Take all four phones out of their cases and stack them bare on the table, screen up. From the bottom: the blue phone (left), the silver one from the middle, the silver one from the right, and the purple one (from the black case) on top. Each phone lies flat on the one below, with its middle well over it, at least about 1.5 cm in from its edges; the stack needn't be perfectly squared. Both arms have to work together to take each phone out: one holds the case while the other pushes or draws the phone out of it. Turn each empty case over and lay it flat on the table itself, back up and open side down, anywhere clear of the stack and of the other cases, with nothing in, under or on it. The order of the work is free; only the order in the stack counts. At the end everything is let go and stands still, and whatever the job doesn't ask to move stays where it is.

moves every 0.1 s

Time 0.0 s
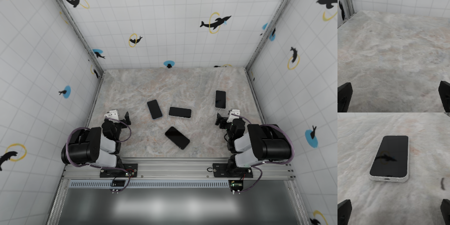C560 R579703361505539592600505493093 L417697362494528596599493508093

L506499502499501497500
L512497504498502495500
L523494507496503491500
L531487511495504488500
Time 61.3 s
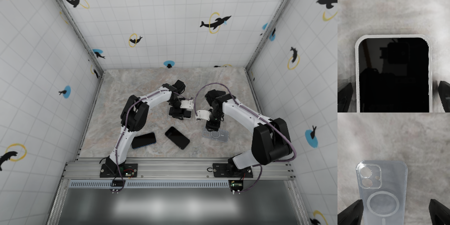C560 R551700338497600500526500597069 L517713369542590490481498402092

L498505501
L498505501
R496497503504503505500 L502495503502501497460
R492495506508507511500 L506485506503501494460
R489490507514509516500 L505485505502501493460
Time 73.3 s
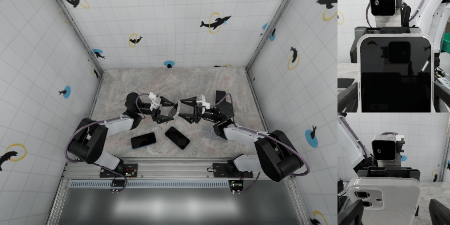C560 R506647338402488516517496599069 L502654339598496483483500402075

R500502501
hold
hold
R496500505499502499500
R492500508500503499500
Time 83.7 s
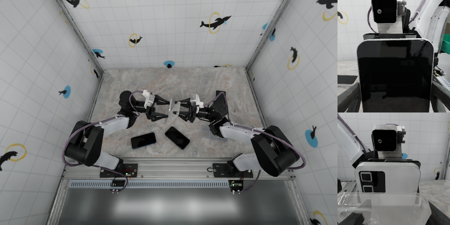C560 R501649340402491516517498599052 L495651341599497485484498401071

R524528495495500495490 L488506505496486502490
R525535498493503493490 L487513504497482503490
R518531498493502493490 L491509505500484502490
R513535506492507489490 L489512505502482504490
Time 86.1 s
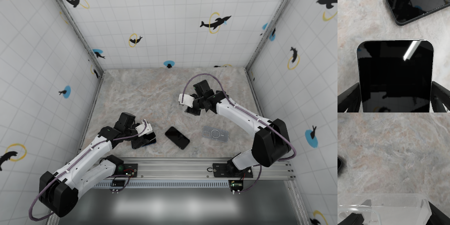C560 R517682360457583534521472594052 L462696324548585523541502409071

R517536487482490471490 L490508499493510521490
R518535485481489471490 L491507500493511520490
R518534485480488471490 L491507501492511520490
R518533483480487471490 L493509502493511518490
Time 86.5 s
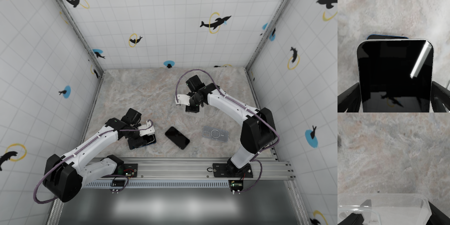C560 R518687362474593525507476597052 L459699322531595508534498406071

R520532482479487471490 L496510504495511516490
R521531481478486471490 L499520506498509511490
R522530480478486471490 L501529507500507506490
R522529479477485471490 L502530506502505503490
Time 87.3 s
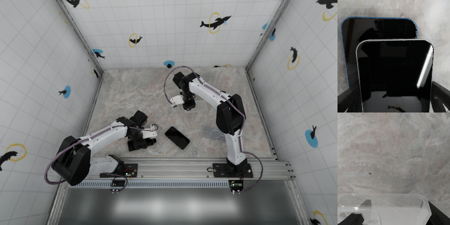C560 R521696368508599508477495597052 L457711321519598500529494404071

R515536483482491482490 L503509504502504501490
R515545479484495486490 L502509502501504501490
R513551479486497489490 L501509502501504501490
R512543478487498491490 L501508502501504501490
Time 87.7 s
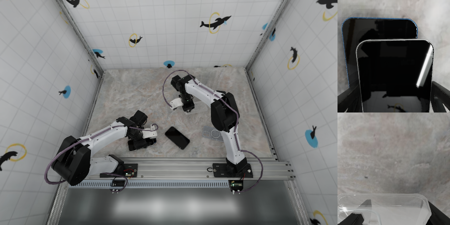C560 R522702369514599504472500596052 L457711321519598500529494404071

R511542478488498491490 L501509502501504501490
R511539478488498491490 L501509502501504501490
R512537476487499491490 L505504508503503499490
R514535475487499491490 L508500513505502497490
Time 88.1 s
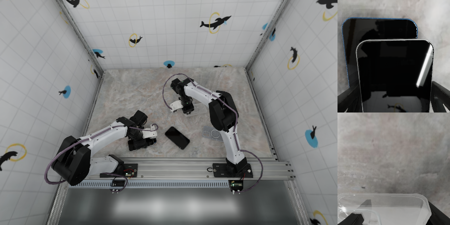C560 R522708368515599504472501596052 L457711321520598500528495404071

R514531475487499491490 L510498515506502497490
R514527475487499491490 L509498513506502497490
R513524476487499491490 L509499512505502498490
R512521480489500492490 L508499511504502498490
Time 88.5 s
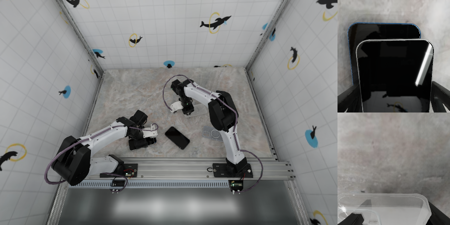C560 R522710368515599503472501596052 L458711322521598502528496404071

R511520483490500493490 L507499510504502498490
R510518485491500494490 L507499510504502498490
R509517486492501495490 L507499510504502498490
R509515487492501495490 L507499510504502498490
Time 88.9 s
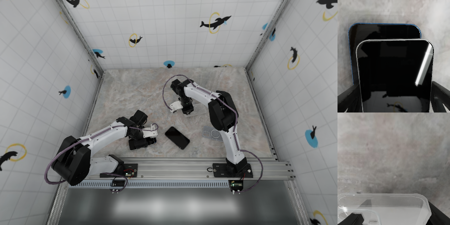C560 R521710369514599505472499596052 L458711322521598502528496404071

R509514488492501495490 L507499510504502498490
R509513489493502495490 L507499510504502498490
R509513488492502495490 L507499510504502498490
R509513487492501495490 L506499508503502498490
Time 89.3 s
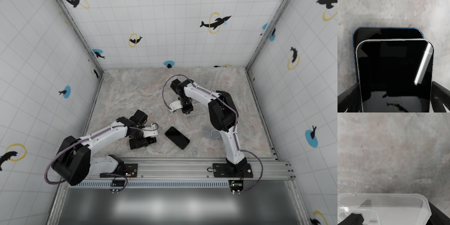C560 R520710370513599507472497596052 L459711324522598504528498404071

R509513486492501495490 L505500506502502499490
R509513485491501494490 L504500504
R510513485491501494490 L503500503
R510513484491501494490 L502499502
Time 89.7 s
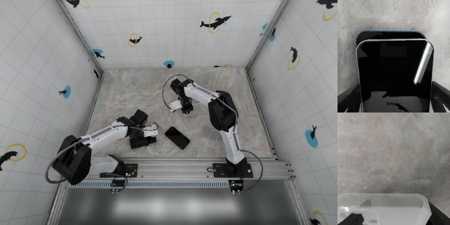C560 R520710370513599507472497596052 L459711324522597505528498404071

R510513484491501494490 L502499502
R510513484491501494490 L502499502
R511513484491502494490 L502499502
R511513485491502494490 L502499502
R511512485491501494490 L502499502
R510512484491501494490 L502499502
R510512484491501494490 L502499502
R510512484491501494490 L501498502
R500500500500500500490 L500500500
hold
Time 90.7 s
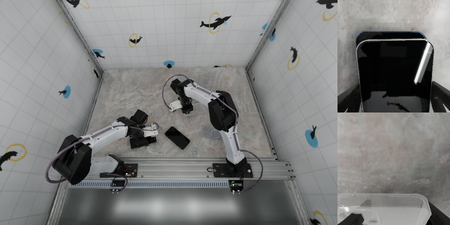C560 R520710371513599507472496596052 L459711324522597505527498404071

hold
R501500498
R502501497
R502501497
R502500498
R501500499499500500490
R500500500
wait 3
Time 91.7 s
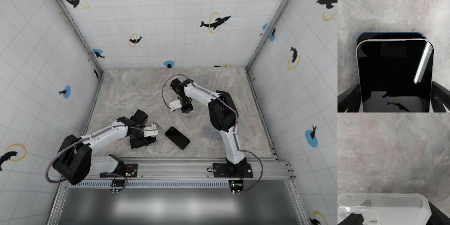C560 R520710371512599509472495596052 L459711325522597505527499404071

hold
R500501498
R501502497
R501503496
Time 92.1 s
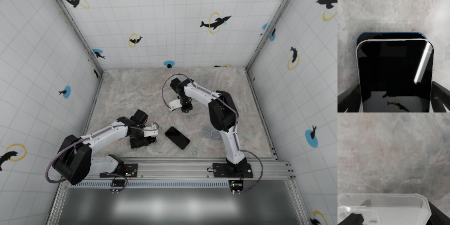C560 R519709372511599510472494596052 L459711324522597505527499404071

R502503496
R502503496
R502503496
R502503496
R502503496
R502503496
R502503496
R501502498499500500540 L496500492496500502522
R500501500500500501540 L492500485493499503522
R500503499498500503534 L492499486493499503517
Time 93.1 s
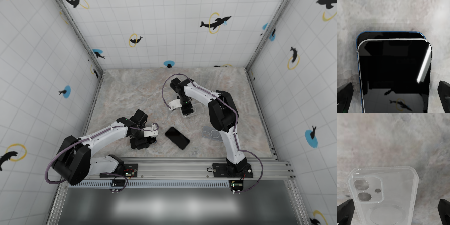C560 R519709372511599510472494596088 L459711324523597505527499404092

R499506499496500506500 L493499487493499503500
R500509498493500509500 L495496490494500502500
R501512498491500511500 L497491492496500501500
R500513497491500511500 L498481494497500501500
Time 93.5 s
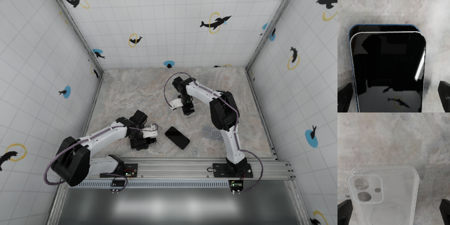C560 R520709372505600505473497596092 L458710322521598503527497404092

R498514495491499510500 L499472496
R496506494493498508500 L499468496497500501500
R496497495495498506500 L497469493495500502500
R499483496496500504500 L495481489494500503500
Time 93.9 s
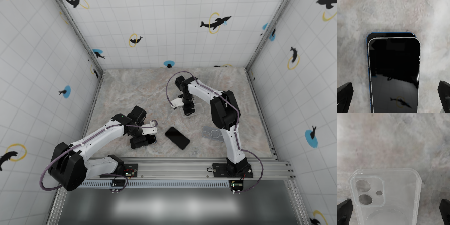C560 R519710372499600500472499596092 L459701324523597506527499404092

R501469498497502503500 L495490488494500503500
R509467499498508502500 L495497489494499503500
R518472498498514501500 L496497492495499502500
R525480497499520501500 L501498500498499500500
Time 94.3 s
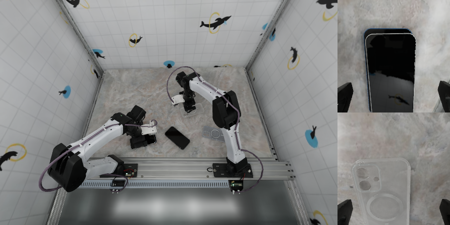C560 R521704374499600500478499598092 L458700323522598504527498404092

R527479500501524503500 L505499508501500499500
R527478502503527504500 L505499508
R526478504505528504500 L504500506
R524481506506528504500 L503500505
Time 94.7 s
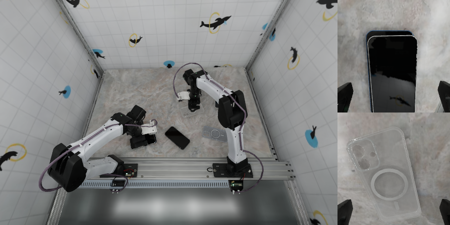C560 R529701375499600500502500600092 L459700324523597505527499404092

R523484508507528504500 L503500503
R523484511508528504500 L502500503
R523484513509529505500 L502500502
R524484514510529505500 L502500503
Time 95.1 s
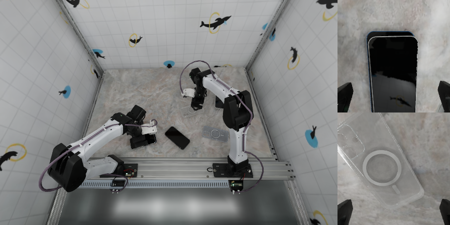C560 R536700376498600503527498596092 L459700324523597505527499404092

R524484513510529504500 L502500502
R524485514510529504500 L502500502
R525486514510528504500 L502500502
R525487515510529504500 L502500502
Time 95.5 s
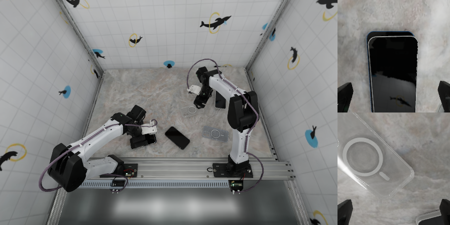C560 R543699379497600507551496586092 L459700324523597505527499404092

R526487515511529504500 L502500503
R526487515511529504500 L502500503
R526487515511529504500 L502500502
R526487516511529504500 L502499502
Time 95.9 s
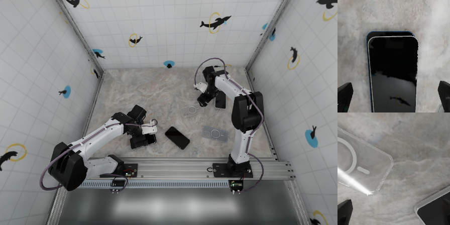C560 R551699381498599511572494569092 L459700324522597505527498404092

R526488516511529504500 L502499502
R526489515511529504500 L502499502
R527489515511528504500 L502499502
R527489515511528504500 L502499502
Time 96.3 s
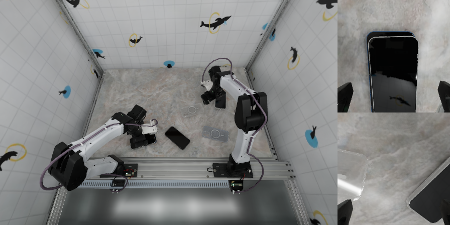C560 R558700384499599514587494548092 L459700324522597505527498404092

R528489516511529504500 L501499502
R528490516511529504500
R528490515512529503500
R528491515512529503500
